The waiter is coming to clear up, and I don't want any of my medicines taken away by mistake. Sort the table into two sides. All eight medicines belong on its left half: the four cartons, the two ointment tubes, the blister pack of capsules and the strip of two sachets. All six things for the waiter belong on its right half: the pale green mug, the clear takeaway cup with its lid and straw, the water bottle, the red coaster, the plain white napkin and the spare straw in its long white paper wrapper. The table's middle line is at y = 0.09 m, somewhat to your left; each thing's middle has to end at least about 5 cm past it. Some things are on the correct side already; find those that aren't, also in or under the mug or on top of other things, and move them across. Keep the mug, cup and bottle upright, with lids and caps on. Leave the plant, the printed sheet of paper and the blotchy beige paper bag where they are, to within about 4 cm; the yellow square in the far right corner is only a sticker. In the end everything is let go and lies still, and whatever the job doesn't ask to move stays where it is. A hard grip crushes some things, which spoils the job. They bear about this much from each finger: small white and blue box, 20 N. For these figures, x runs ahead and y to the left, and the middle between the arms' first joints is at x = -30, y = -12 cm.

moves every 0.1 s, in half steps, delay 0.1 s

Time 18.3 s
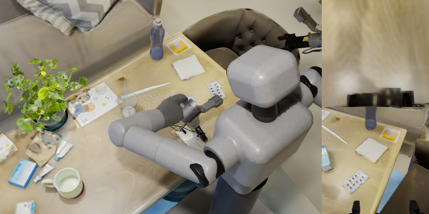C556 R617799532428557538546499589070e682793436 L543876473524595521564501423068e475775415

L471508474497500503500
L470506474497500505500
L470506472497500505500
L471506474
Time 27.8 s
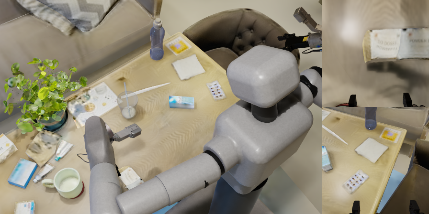C556 R617799532428557538546499589070e682793436 L456846418506600504565500424069e470756343

L403518494498428501500e488502524
L373524478493408502500e485504533
L372526461491408504500e485508533
L394524453489420503500e488510530
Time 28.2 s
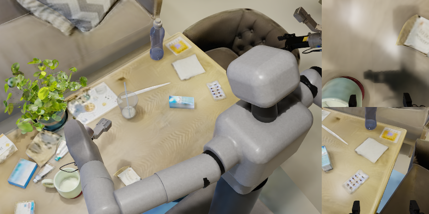C556 R617799532428557538546499589070e682793436 L436849416502600505594500467069e468756347

L436518461491448502500e491508520
L476510481496480501500e496504509
L497504495
hold
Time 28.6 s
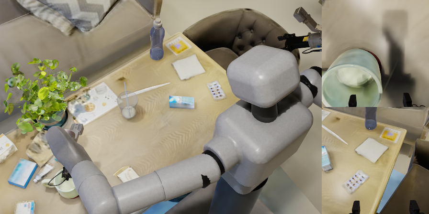C556 R617799532428557538546499589070e682793436 L424851410500600501600501497069e466757350

hold
hold
L502506500498500500465
L500508500498500500465
L500510500500500500476
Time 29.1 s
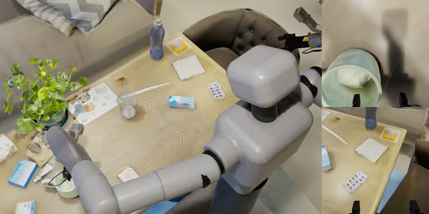C556 R617799532428557538546499589070e682793436 L425852410500600500600500497049e466757350

L500510498500500500494
L500510498
L500510500
L500510500
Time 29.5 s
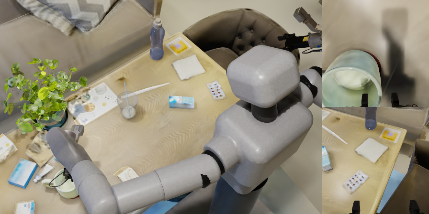C556 R617799532428557538546499589070e682793436 L425854410500600500600500497034e466757351

L500510500
L500510500
L500508500
L500508500
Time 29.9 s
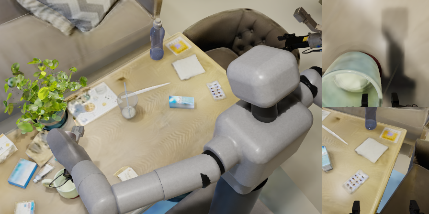C556 R617799532428557538546499589070e682793436 L425855410500600500600500497034e466758352

L500506500
L500508500
L500508502
L500510500
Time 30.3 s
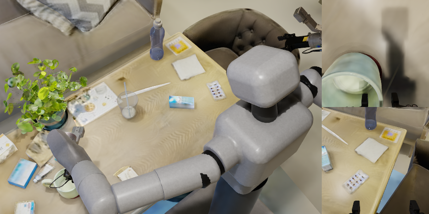C556 R617799532428557538546499589070e682793436 L425857410500600500600500497034e466758352

L500510500
L500510500
L500510500
L500510500
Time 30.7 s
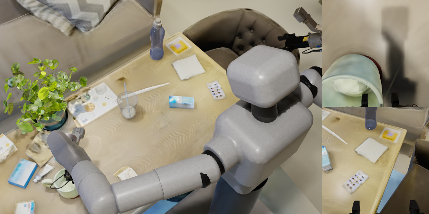C556 R617799532428557538546499589070e682793436 L424859410500600500600500497034e465759353

L500510500499498498500
L500510500e497494512
L500508500
hold
